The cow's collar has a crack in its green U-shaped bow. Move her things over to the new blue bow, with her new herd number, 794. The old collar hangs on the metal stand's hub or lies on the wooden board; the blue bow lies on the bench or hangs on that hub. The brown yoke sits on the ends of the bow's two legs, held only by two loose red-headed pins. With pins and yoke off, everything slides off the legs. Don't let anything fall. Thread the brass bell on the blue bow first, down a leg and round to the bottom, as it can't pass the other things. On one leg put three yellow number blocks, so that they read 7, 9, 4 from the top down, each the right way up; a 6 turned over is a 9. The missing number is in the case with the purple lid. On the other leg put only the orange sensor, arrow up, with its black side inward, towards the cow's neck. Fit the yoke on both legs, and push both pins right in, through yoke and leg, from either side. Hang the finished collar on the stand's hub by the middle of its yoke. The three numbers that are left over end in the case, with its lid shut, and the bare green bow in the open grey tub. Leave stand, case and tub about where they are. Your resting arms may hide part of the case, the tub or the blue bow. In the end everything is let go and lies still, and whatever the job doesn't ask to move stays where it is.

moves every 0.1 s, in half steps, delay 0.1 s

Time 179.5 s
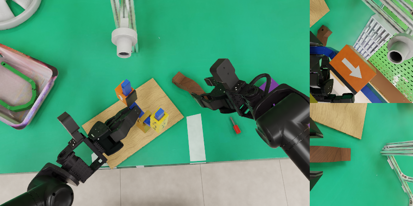C571 R536731343447571547566500575058e603670244 L490715322568501573553430452012e400672226

R467546522
R475528517
R485518513
R492508508502500498462
R498504504502500498462
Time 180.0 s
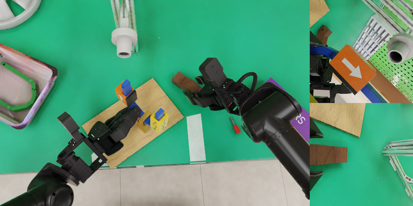C571 R530739347447571547566501575053e596672247 L490715322568501573553430452012e400672226

R502500502502500498473
R500500500500500498487
R500500500500500498487
R500500500500500500487
R498458498
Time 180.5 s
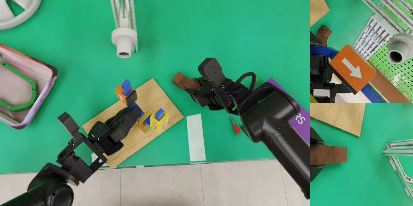C571 R530739347447571547566500575034e596672248 L490715322568501573553430452012e400672226

R494414494
R484384491
R477384483
R468392470
R466392470
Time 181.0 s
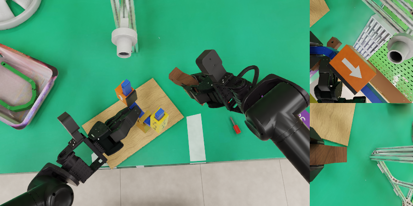C571 R526719342448572546566501575034e599669248 L490715322568501573553430452012e400672226

R466392470
R464390470
R462390470
R460390470
R460390470
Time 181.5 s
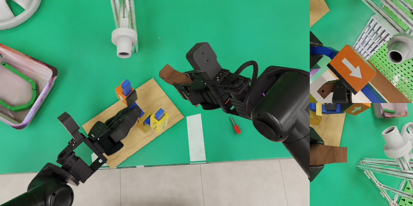C571 R518695333448572546567500575034e597666252 L490715322568501573553430452012e400672226

R458388470
R458388470e491440550
R469390474e497428552
R456406469
R436422466
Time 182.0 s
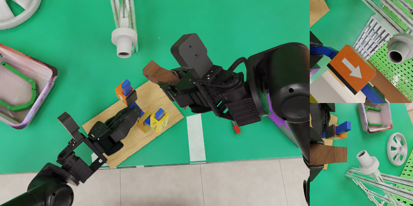C571 R508671324447571547567501575034e590659261 L490715322568501573553430452012e400672226

R451462477e497456524
R484488495e510472509
R508498504
R504498502
hold
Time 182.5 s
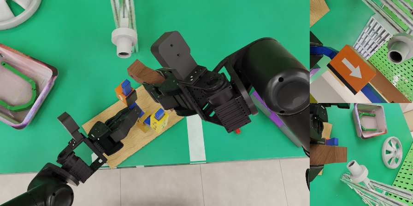C571 R500664320447571547566500575034e589652266 L490715322568501573553430452012e400672226

hold
R488500491
R473502480
R461504474e502486506
R460504472e504482506
R481506485
R494512494
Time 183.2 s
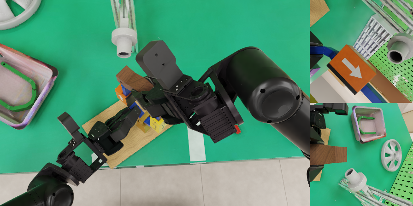C571 R494665316447571547566500575034e589650267 L490715322568501573553430452012e400672226

R500512500
R500514498e514496495
R502514500e518494497
R504514502
R502512500
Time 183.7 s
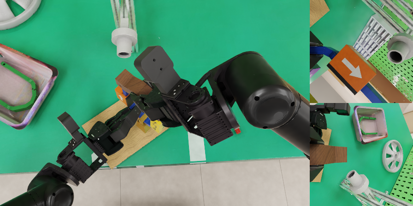C571 R493668316447571547566500575034e590650266 L490715322568501573553430452012e400672226

R500514500
R502518500
R502518500e512500495
R502518500e512500495
R502516500
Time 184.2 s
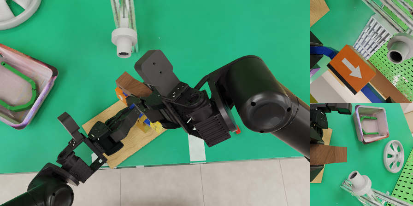C571 R493671316447571547566500575034e591651265 L490715322568501573553430452012e400672226

R500516500
R502514500
R502508500
hold
hold
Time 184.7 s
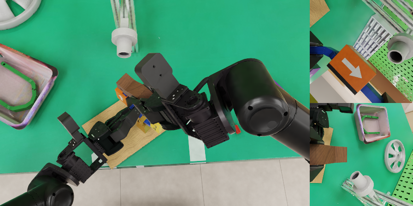C571 R493673316447571547566500575034e592652264 L490715322568501573553430452012e400672226

hold
R502502500500500500521
R502502500500500500521
R500500500500500500517
R498498500502498500505
hold
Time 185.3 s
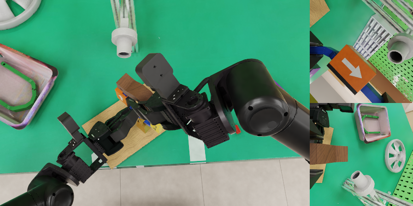C571 R494674316447571547566500575053e592652264 L490715322568501573553430452012e400672226

hold
hold
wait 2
R517480485
R536460472
R548448473502502500500
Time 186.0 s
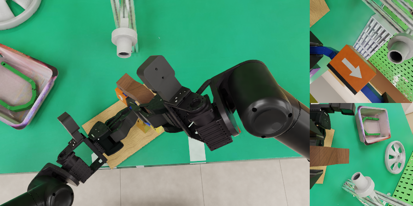C571 R495671313446571546565500576053e594652264 L490715322568501573553430452012e400672226

R533464486
R542480492504508500475
R563488492502512502475
R577490490502512502482
R552496495502508500495
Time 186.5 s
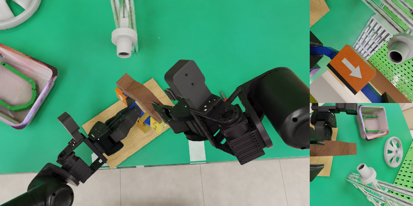C571 R507664309448569550569499572032e604648259 L490715322568501573553430452012e400672226

R548510497502508500500
R558522495502512502500
R574528496502514502500
R548522495500508500500
R542532498500508500500 L504496498500510500490
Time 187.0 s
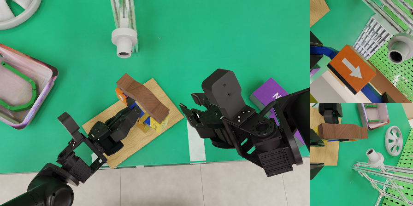C571 R521667308452567556575499566029e616650247 L490715322568501573553430452012e400672226

R546544499502510502500 L510492497500520500490
R558558493502512502500 L506492498500522502490
R541544492500506500500 L502496500500514502490
R537548490498506500500 L502498498500514502490
R538554496500508500500 L506498494498520500490
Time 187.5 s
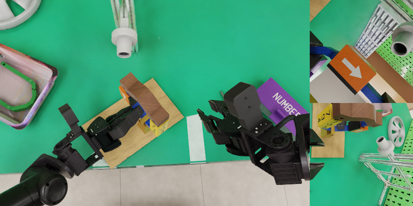C571 R532676308455565561579499561029e624651234 L492713320578500562545430444012e399669229

R547568491498508500500 L506494496498522502490
R533550490 L502496502500514502490
R533552490498506500500 L504496500500514500490
R536556496500508500500 L508498494500520500490
R543572490498508500500 L510494495500522502490
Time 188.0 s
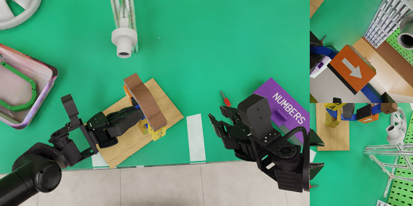C571 R540688308457564564583499556029e630649223 L494711319588500548535430438012e399666233

R529552492 L504496502500514502490
R531554490498504500500 L506496500500514502490
R536558496500506500500 L508496494498520500490
R545574491498508498500 L510492495498522500490
R531554490498506500500 L506496502500514502490
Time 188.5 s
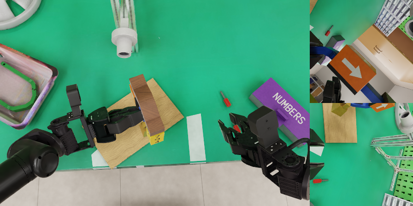C571 R548700307460562567586498552029e633646215 L497709317595501532523430433012e401664238

R529554488496504500500 L506496500500514502490
R536560494500506500500 L508496494500520500490
R542572492498508500500 L508494496500522500490
R529556490496506500500 L506496500498514502490
R529552492498504500500 L506496500498514502490
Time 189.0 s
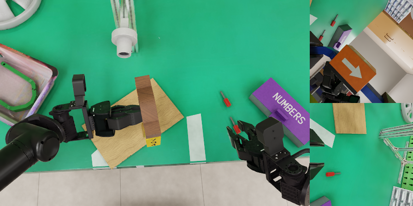C571 R557714306464562569588499547029e634646211 L499707316599501517512430429012e405662244

R534556496502506502500 L508496496500520500490
R541568492500508502500 L508494498500520500490
R527552489 L506496500498512502490
R520544493498504500500
R520538497
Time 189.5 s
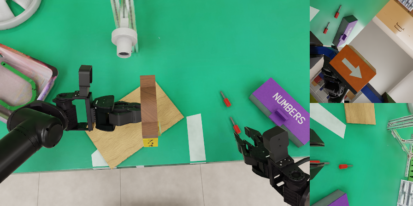C571 R564725306466561572590499543029e633648208 L500706315600501503503430428012e409660249

R518536495500504500500 L498504500
R516528497 L498504500
R510524497500504502500
R510518497
R508518496
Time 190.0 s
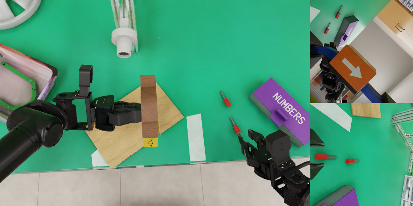C571 R568732306468561573591499541029e632651207 L500706315600501503503430429012e410660249

R508516496
R506516498
R506516498500502500500
R504512498
R502506498
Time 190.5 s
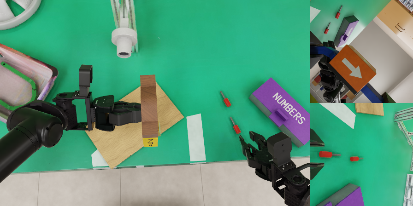C571 R570735305468561573592499540029e632653206 L500706315600501503503430429012e410660249

hold
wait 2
R489520521
R480536543500504500500
R475532549
R480518539
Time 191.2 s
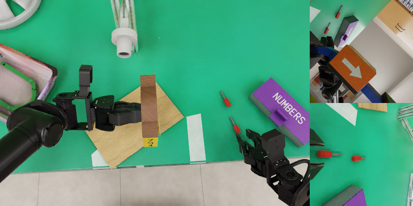C571 R568741309470561573592499539029e628659207 L500706315600501503503430429012e410660249

R488514529
R493506516500500502471
R498500508500500502471
R500500502500500500481
R500500502500500500487
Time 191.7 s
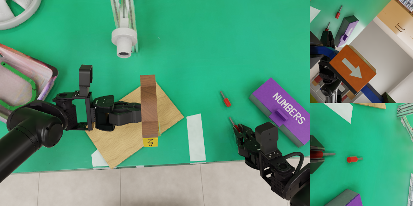C571 R566743314470561573592500538013e625665209 L500706315600501503503430429012e410660249

R500500502500500500487
R500500502500500500487
R492454498500496500490
R486406495500490500490
R474392495504476500490
R463410488506464502490
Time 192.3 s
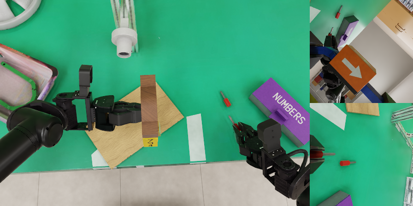C571 R563733313465561571590501543013e628659210 L500706315600501503503430429012e410660249

R457424482504462502490
R459424484504462502490
R457424486504462502490
R459424486506462502490
R459424486506462502490
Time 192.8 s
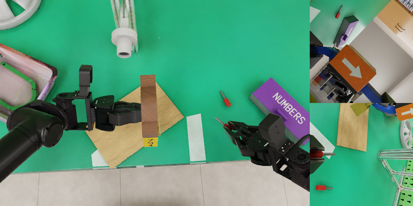C571 R551714307440558556570503571013e634646213 L500706315600501503503430429012e410660249

R459424486506462500490
R457422488506462502490
R455422487506462502490e495506516
R457424490506464502490e491514520
R451420487506464506490
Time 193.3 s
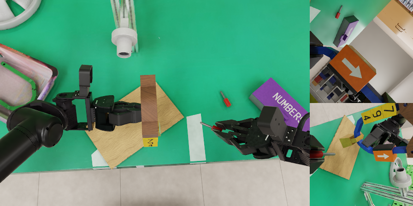C571 R540697302423555532541503591013e634643217 L500706315600501503503430429012e410660249

R453420487506462504490
R453420489506462504490
R451420489506462506490
R451422487506462506490
R434422490506470504490
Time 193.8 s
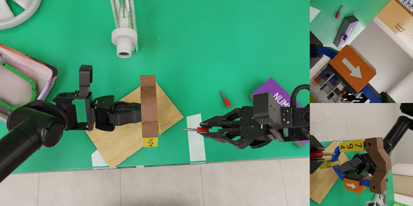C571 R528679296414552505507502600013e629648226 L500706315600501503503430429012e410660249

R418420493506478502490
R444446495506488502490
R478474501504496502490
R500496502
hold
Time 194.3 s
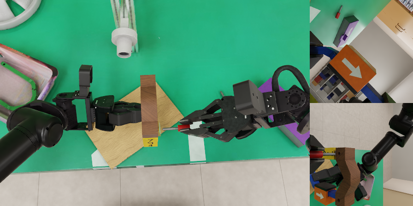C571 R517668295414550495494500600013e623652236 L500706315600501503503430429012e410660249

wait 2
R498498498
R496498496500498502490
R492498496
R488500497
R486502499
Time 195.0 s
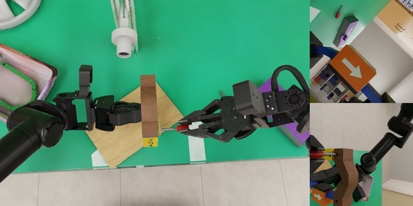C571 R516667294413549494493500600013e623652237 L500706315600501503503430429012e410660249

R484500499
R486500499
R486500499
R486500497
R486498497
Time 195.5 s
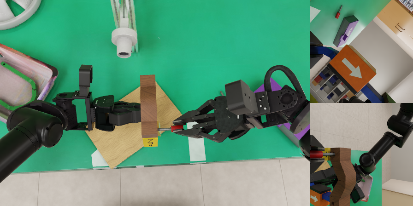C571 R513668294413549494494501600013e621653239 L500706315600501503503430429012e410660249

R482498497
R478500499
R478498497
R488498497
R488498497
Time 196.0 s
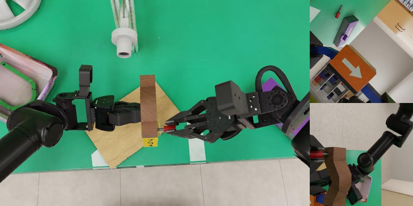C571 R509668294413550494494500600013e619655241 L500706315600501503503430429012e410660249

R486498497
R482498497
R484498497
R490498497
R494498498
